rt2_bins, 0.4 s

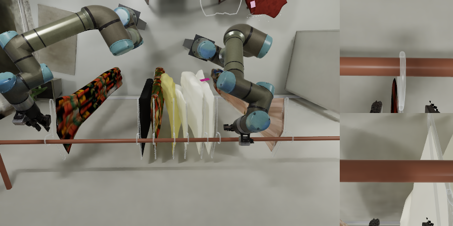R -311 -472 1090, -48 -19 -85, -34 94 -1, 38. L -619 424 1091, -83 -30 -47, -34 94 0, 38. Camera -7 -1 2011, -33 -14 -93, 34 -94 2

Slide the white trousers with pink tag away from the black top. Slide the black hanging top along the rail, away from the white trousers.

0 113 161 131 127 139 128 145 128 128 128 128 128 128 145
